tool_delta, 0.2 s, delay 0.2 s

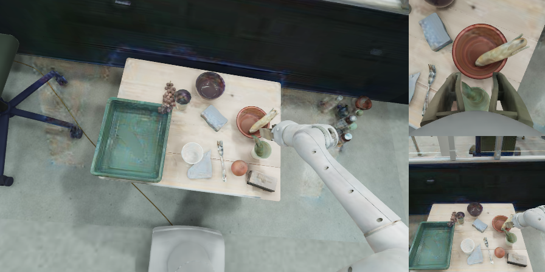R 375 884 298, -20 90 39, 95 8 30, 49. Camera 1054, 12 95 28, 99 -13 0

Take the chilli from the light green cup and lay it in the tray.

R474488486523516455501
